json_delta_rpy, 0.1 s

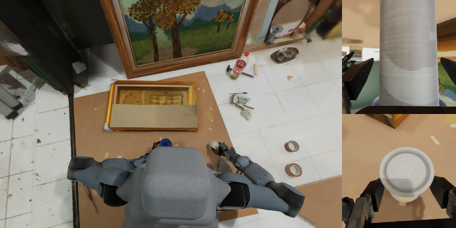R 314 -321 61, 54 44 -72, 64 -77 0, 62. L 288 54 102, 58 -66 -47, 75 66 0, 96. Camera 16 10 1446, 37 1 -93, 3 -100 0

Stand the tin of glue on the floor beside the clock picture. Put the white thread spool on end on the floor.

{"right": {"grip": 0.21}, "left": {"position": {"x": -5.9, "y": 8.4, "z": 13.2}}}
